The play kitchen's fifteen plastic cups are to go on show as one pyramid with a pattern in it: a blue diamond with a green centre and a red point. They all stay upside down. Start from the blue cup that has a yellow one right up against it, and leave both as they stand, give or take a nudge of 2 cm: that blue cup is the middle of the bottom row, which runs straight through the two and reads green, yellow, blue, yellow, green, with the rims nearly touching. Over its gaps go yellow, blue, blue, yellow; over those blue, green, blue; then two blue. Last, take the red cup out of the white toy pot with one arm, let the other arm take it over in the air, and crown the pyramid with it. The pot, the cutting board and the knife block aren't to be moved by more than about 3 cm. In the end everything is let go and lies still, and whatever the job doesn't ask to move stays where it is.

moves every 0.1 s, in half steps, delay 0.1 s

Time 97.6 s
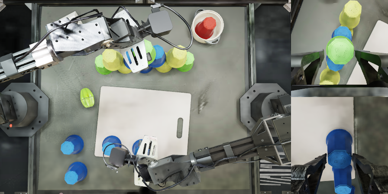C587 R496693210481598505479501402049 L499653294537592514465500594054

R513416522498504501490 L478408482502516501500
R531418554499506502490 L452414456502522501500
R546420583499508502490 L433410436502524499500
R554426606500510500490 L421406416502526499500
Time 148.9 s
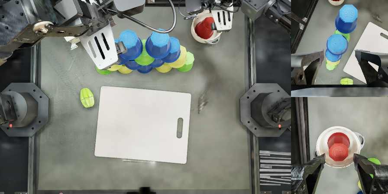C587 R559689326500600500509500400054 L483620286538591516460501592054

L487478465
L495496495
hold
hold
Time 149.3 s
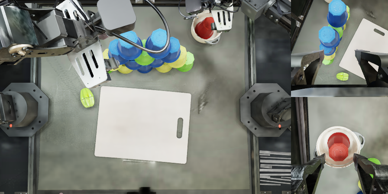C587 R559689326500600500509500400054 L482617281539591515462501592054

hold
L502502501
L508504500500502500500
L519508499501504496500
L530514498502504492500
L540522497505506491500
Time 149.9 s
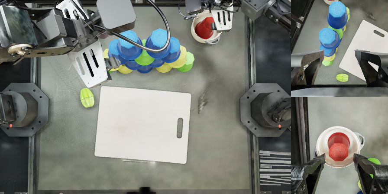C587 R559689326500600500509500400054 L484617282542589516462501592054

L548528492505508491500
L554532486505510489500
L561536483504512485500
L567538481505514483500
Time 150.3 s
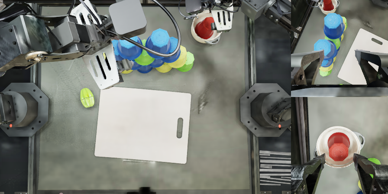C587 R559689326500600500509500400054 L492620281550585517465501594054

L568538479505514481500
L570538473506514479500
L571540468506514477500
L572538466507516475500
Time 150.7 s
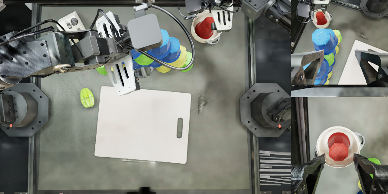C587 R559689326500600500509500400054 L504625278563576517472502596054

L568536463507516473500
L565536460505514472500
L560534456506514471500
L555534451506516471500
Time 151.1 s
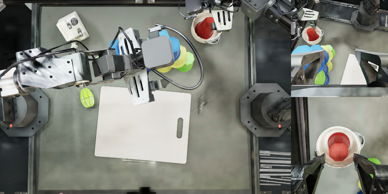C587 R559689326500600500509500400054 L516630273576563514480502598054

L549530449505516468500
L543526448505514468500
L535524449505512466500
L527520447505512468500
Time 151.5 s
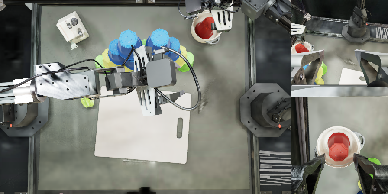C587 R559689326500600500509500400054 L524635265588547509488502599054

L519520447503512468500
L512516449503512468500
L505514452503510468500
L499512452502510469500
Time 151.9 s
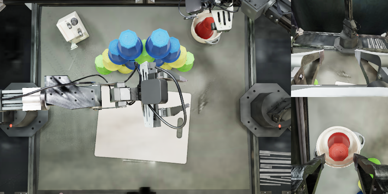C587 R559689326500600500509500400054 L527638258596529504495502600054

L492512454502508471500
L486510455504508472500
L480510459503508474500
L477506463501508475500
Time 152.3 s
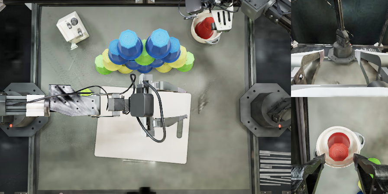C587 R559689326500600500509500400054 L525639251599511500500501600054

L476506468500506477500
L476506468500506479500
L475506470501506482500
L476508475500504484500
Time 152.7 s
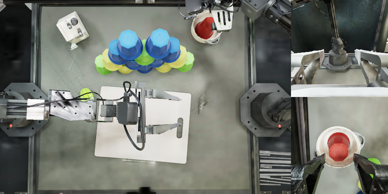C587 R559689326500600500509500400054 L522639246600498497503501600054

L477506479501502488500
L481506480501502490500
L483508485502502492500
L488510491
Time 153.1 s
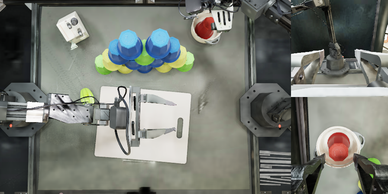C587 R559689326500600500509500400054 L519639244599490496504501600054

L492510492
L496510493
L496510491
L496510493
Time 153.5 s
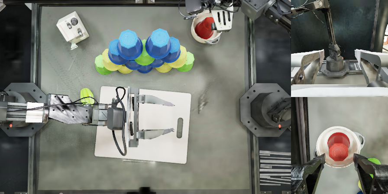C587 R559689326500600500509500400054 L518639244599489496504500600054

L496508493
L496508493
L496510493
L496510493
L498508493
L499506498
hold
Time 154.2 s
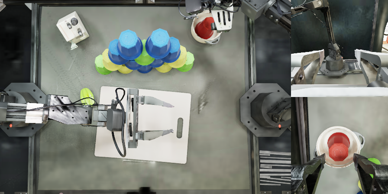C587 R559689326500600500509500400054 L518639243599489496504500600054

L501504498
L501504498
L499506498
L501504498
L501504498
L499506498
L499504498
L499504498
L499504498
L500504500
L499504498
L499504498
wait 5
R502512499501498498500
R502524499500496500500
R505532495
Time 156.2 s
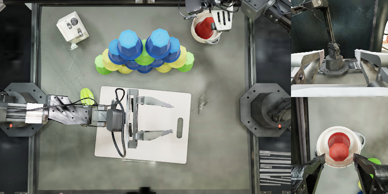C587 R559690326500600500509500400054 L518640243599490496504500600054

R505536495499496498500
R505536497
R505536497
R505532497
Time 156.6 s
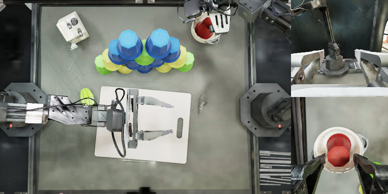C587 R559696326500600500511500401054 L518640243599490496504500600054

R505526497
R505520497
R505516497
R505510497
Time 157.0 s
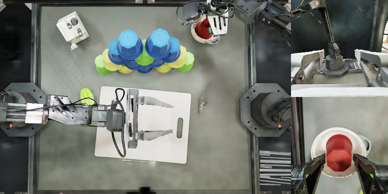C587 R559699326500600500511500401054 L518640243599490496504500600054

R505506497
R505506495498498499482
R505504497500498500482
R505504497500500500485
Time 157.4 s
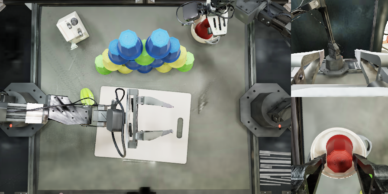C587 R559699326500600500511500401052 L518640243599490496504500600054

R505504497498500499485
R505504497498500499485
R505492497
R505482495
R503450497
R501420502
R496394505
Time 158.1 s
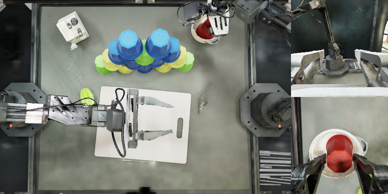C587 R560694325502600498511498401051 L518640243599490496504500600054

R497386503
R492394490503516503490
R487404473506532502490
R475412441506542502490
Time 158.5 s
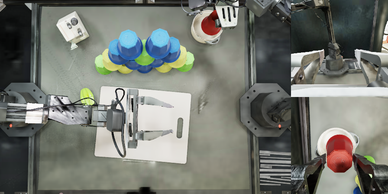C587 R561678324502600498500498400051 L518640243599490496504500600054

R460412410504542501490
R455412392503540503490
R454414388505540504490
R457414391505540504490
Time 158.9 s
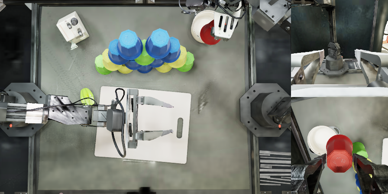C587 R554665307502600499471499404051 L518640243599490496504500600054

R456414390503540503490
R457416391503540503490
R460416389503542503490
R460418389503540503490
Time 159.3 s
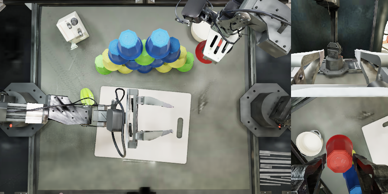C587 R547651288502600499445500416051 L518640243599490496504500600054

R460418389503540503490
R460418389503540503490
R460418389501542502490
R459422391502540501490
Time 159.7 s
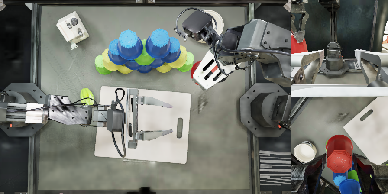C587 R540637269500600500424500435051 L518640243599490496504500600054

R460426389502540499490
R471456417502534499490
R480488445502528501490
R487504472502524501490
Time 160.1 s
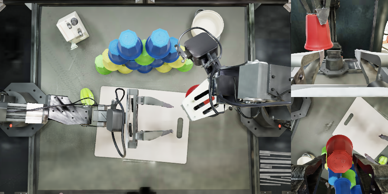C587 R534629253501600499411500454051 L518640243599490496504500600054

R488512476502524501490
R488520474502524501490
R490522475501522498490
R494524478501520498490
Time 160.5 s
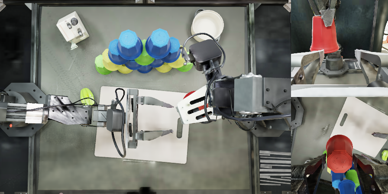C587 R532630250500600499405499469051 L518640243599490496504500600054

R495522480501520498490
R495522480502518499490
R497520481502516499490
R496518484502514499490
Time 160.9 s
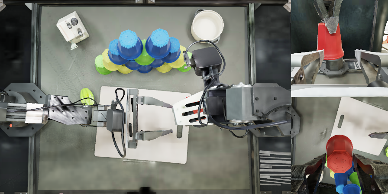C587 R531634247500600499402500481051 L518640243599490496504500600054

R497516487502512499490
R499514489502512501490
R499514489502512499490
R501512490502510499490
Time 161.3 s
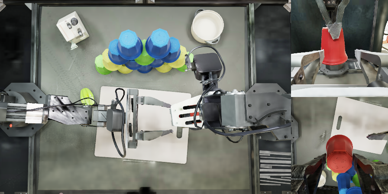C587 R530636245500600499401500489051 L518640243599490496504500600054

R501512490502508499490
R500510492502508499490
R502510492502508501490
R502512492502508499490
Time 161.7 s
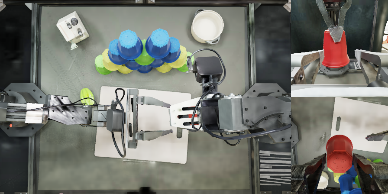C587 R530638244501600499400500495051 L518640243599490496504500600054

R503510490502506501490
R503508490502508501490
R502508492502508501490
R502506492502508501490
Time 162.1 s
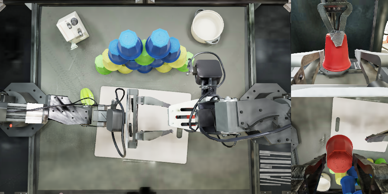C587 R530640243501600499400501500051 L518640243599490496504500600054

R500506492502508501490
R503508490502508501490
R502506492502506501490
R504504493
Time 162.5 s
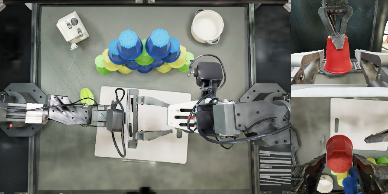C587 R529641242501600499400501505051 L518640243599490496504500600054

R505500495
R505500497
R505498497
R505498497
R503498497
R505498497
R505498497
R505498497
R504496499
R505498497
R505498497
R505498497
R505498497
R505498497
R505498497
R505498497
R505496497
R505496497
R505498497
R505498497
R505498497
R505496497
R505496497
R505498497
R505498497 L508496500
R505498497 L516492502
R505498497 L522488502
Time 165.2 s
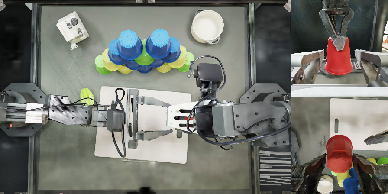C587 R529641242501600499400501505051 L518639243599489496504500600054

R504496499 L526488503
R505498497 L534492503
R505496497 L540496505
R505498497 L530498504
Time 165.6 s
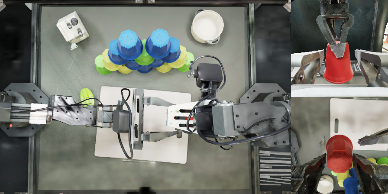C587 R529641242501600499400501505051 L523637242599489495505499600054

R505498497 L528498504
R505498497 L528498505
R505496497 L528498504
R505498497 L521498508
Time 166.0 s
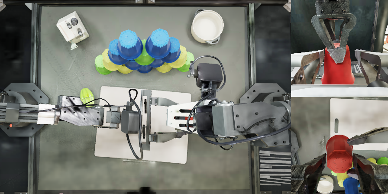C587 R529641242501600499400501505051 L527637242599490495505499600054

R505498497 L519498507
R505498497 L519498505
R502498499 L521496508
R504496499 L516498509
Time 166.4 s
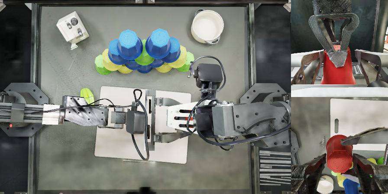C587 R529641242501600499400501505051 L530637242599490495505499600054

R504498499 L515500506
L515496506
L511498505
R504496501 L509498505
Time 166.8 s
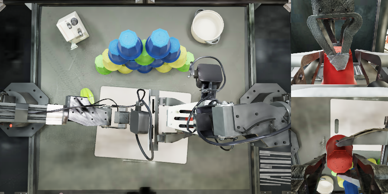C587 R529641241501600499400501505051 L531637242599490495505499600054

L507498506498500499482
L505500505498500499482
R504498501 L505498505500500500489
L503498503498498499489
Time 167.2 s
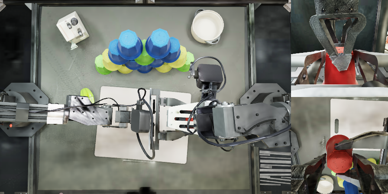C587 R529641241501600499400501505051 L532637242599490495505500600048

L505500504498498499489
L503498503
L503498503
L505502505
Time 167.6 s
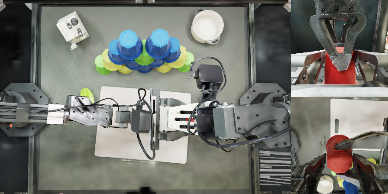C587 R529641241500600499400500505051 L532637242599490495505499600048

L503500505
L503500503
L503498505
L503498505
L503500505
L503500503
hold
hold
L503500505
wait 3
L501502504
R498500501500500500514
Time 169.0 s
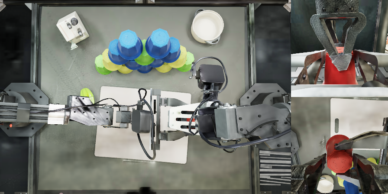C587 R530641241500600500400500505051 L532637242599489496504500600048

hold
hold
hold
L498496499
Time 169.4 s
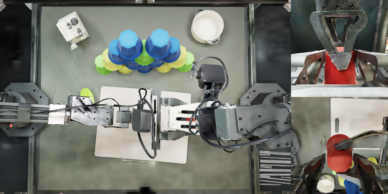C587 R530641241501600500400501506054 L532637243599489496504501600048

R497500497
R498488499
R499476498
R496452499
R494436498
R528432483499500512500
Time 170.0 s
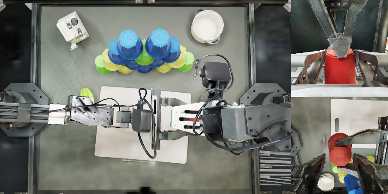C587 R530633242499600500400499506054 L532637243599489496504501600048

R562432469497500526500
R586426457496498536500
R593428455498496539500
R557460472500496523500
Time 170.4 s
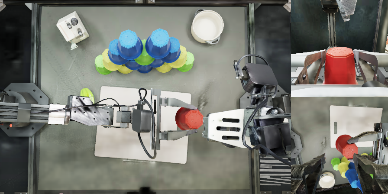C587 R544619236480598498402480507054 L532637243599489496504501600048

R523490485500496508500
R499510498
R494512498
R492510498
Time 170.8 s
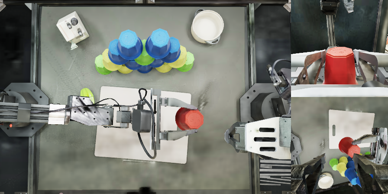C587 R548617234475597498403475506054 L532637243599489496504501600048

R492510498
R492510498
R492510498
R492510498
R492510498
R492510498
R494510498
R494510498
R494510498
R494510498
R494510498
R494510498
R494508498
R494508498
R494508498
R494508498
R494508498
R494510498
R494510498
R494508498
R494506498
R494506498
R496506499
R496506499
R494506498 L484464529502494501490
R496506499 L467426553502488501490
R496506499 L456400577500482500490
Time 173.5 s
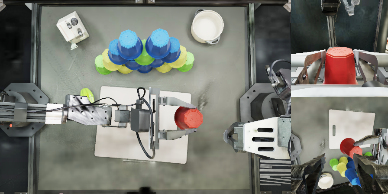C587 R547617234476597498403476506054 L530631246599489498502499600048

R496506499 L454400583499480502490
R496504499 L455402581499480502490
R496506499 L455396579500480500490
R494506498 L458420576498482499490
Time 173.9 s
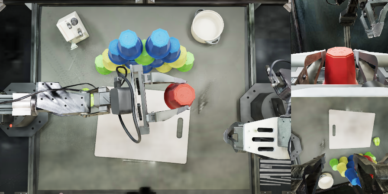C587 R547617234476597498403476506054 L521614261599490511488498599048

R494506498 L461448572498484499490
R496506499 L471472560498488499490
R496506499 L471480560500488500490
R496504499 L468488564500488500490
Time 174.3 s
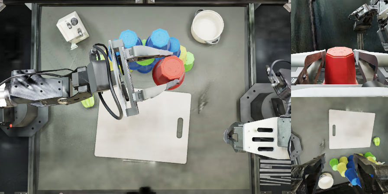C587 R547617234476597498403476506054 L513605272597489520480499598048

R496504499 L470496558499490502490
R496506499 L471506560499488504490
R496506499 L471514560501488504490
R496506499 L472516557501490504490
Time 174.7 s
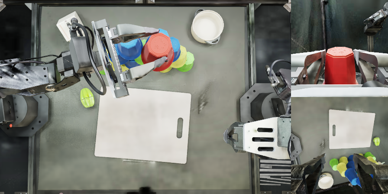C587 R547617234476597498403476506054 L507604283596489527473500596048

R496504499 L485514539501492502490
R496506499 L490522528501494502490
R496506499 L494526523499496502490
R496504499 L493528525499494502490
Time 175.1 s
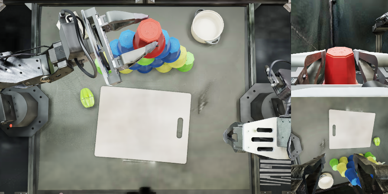C587 R547617234476597498403476506054 L503605289594489531469499595048

R496504499 L496526524501494504490
R496504499 L497522520
R496504499 L498520516499496502490
R498504499 L499520518
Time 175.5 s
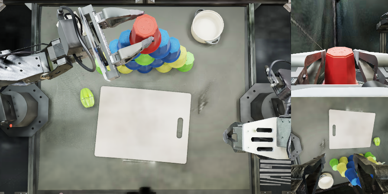C587 R547617234476597498403476506054 L501608292594489533466499594048

R498504499 L498518514
R498504499 L498520516499496502490
R498504499 L501520513
R498504499 L504514507
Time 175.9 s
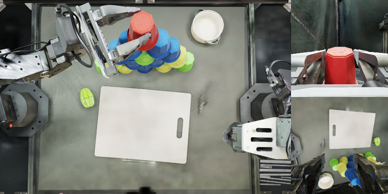C587 R547617234476597498403476506054 L500609294593489535465499594048

L507512506
L507512504
L507512504
L507512504
L507512504
L507512504
L507512504
L507512504
L507512504
L507512504
L505510504
L504506501
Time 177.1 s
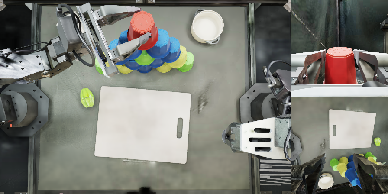C587 R547618234476597498403477505054 L500610294593489535464499593048

hold
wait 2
L502504501
hold
hold
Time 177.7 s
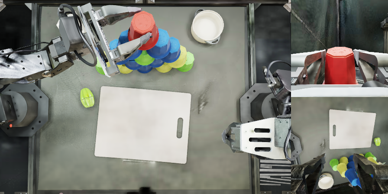C587 R547618234476597498403477505054 L500610294593490535464499593048

hold
L502510501
L502520501
L504530501
L501530502
L501528502
